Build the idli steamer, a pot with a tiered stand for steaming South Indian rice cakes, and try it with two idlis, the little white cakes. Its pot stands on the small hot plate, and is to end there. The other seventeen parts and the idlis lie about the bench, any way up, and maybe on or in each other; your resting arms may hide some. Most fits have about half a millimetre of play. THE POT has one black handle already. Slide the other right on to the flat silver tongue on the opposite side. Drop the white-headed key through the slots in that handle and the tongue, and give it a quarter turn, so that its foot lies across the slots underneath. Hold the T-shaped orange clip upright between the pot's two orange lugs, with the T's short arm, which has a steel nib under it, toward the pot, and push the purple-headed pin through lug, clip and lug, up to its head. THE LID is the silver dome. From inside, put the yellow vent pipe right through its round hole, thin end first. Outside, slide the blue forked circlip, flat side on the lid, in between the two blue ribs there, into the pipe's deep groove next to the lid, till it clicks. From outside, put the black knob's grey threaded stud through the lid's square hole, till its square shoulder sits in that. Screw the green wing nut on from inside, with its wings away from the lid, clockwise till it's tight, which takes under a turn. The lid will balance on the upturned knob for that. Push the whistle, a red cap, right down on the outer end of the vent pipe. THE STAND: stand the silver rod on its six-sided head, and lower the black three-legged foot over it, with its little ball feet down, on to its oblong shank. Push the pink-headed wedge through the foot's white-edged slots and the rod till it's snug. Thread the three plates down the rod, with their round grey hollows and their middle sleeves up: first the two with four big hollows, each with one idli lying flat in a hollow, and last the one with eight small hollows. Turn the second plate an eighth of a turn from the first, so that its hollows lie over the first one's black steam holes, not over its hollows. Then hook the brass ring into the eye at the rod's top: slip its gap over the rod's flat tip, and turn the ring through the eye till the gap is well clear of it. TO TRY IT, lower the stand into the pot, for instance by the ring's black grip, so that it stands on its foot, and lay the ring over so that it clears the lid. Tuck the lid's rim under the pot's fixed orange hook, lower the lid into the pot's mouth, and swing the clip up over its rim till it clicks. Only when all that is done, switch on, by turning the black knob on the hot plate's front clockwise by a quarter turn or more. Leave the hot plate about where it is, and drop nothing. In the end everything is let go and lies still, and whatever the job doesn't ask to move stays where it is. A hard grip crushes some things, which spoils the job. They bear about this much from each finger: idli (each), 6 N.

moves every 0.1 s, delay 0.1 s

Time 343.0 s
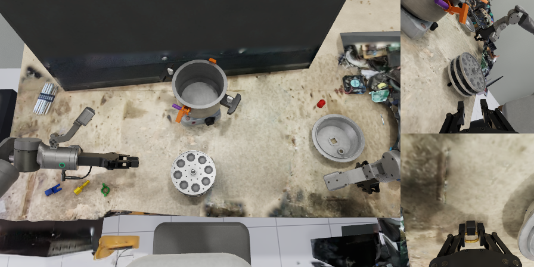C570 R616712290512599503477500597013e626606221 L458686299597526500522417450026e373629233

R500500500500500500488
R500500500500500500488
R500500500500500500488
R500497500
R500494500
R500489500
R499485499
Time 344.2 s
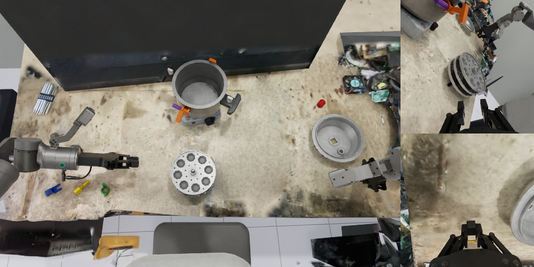C570 R616706290512599503478500597013e624601220 L458686299597526500522417450026e373629233

R497500498
R498500498
R498500498
R498500499
hold
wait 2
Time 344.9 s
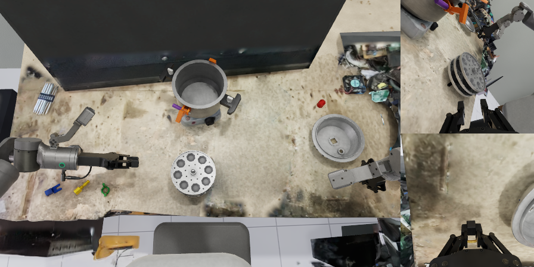C570 R616706290512599503477500597013e625602220 L458686299597526500522417450026e373629233

hold
R492500500500501500490
R484500499500503500490
R472501498500506501490
R465501498500507501490
R462501498500506501490
R462502497499507501490e496497519
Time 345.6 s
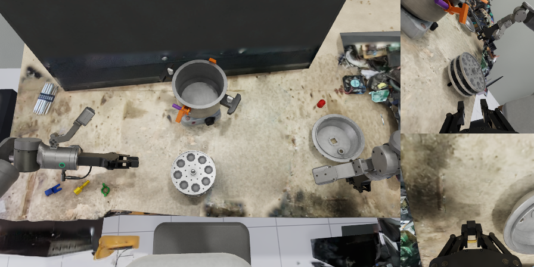C570 R603705290512599502488499599013e625603224 L458686299597526500522417450026e373629233

R462503496499507501490e494491523
R465502497499506500490
R476502497499504500490
R477503498499504499490
R473504498500506500490
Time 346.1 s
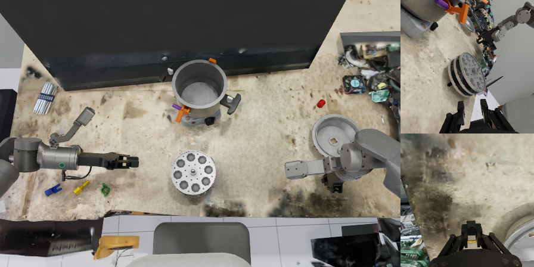C570 R587706289511599500501500600013e622602233 L458686299597526500522417450026e373629233

R474504498500505500490e496506518
R479504498499504500490e498509515
R487503498
R491505499500501500490
R491506500500502500490
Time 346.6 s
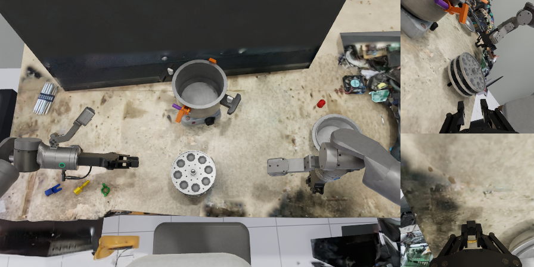C570 R578707288511599499507500600013e620603240 L458686299597526500522417450026e373629233

R491506499
R494506499500501500490e501510506
R495505500e502511504
R496506499
R498506499
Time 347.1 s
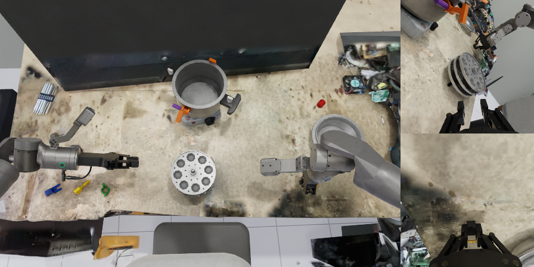C570 R574710288511599499509500600013e620606243 L458686299597526500522417450026e373629233

R499506500
R500505500
R501503501
R501502501
R502501502e502506499
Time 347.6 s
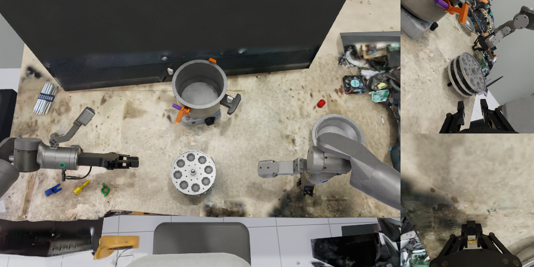C570 R573712287511599498508501600013e620607244 L458686299597526500522417450026e373629233

R502500502e502506499
R502500501
R502500502
R502500502
R502500501
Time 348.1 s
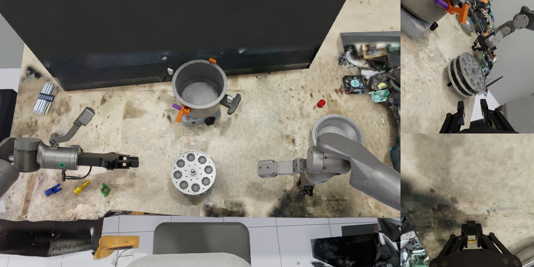C570 R574712288511599499508501600013e620608244 L458686299597526500522417450026e373629233

hold
hold
R500500500500501500514
R500500500500501500508
R500500500500500500505
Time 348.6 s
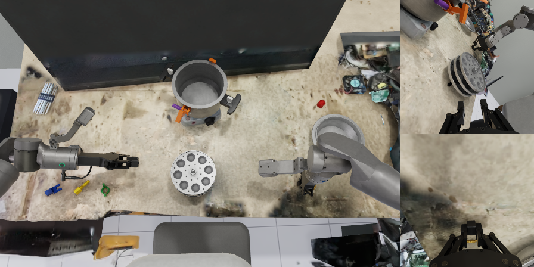C570 R574712288511599499509500600021e620608244 L458686299597526500522417450026e373629233

hold
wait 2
R499496500
R499492500
R498485501
R497479500
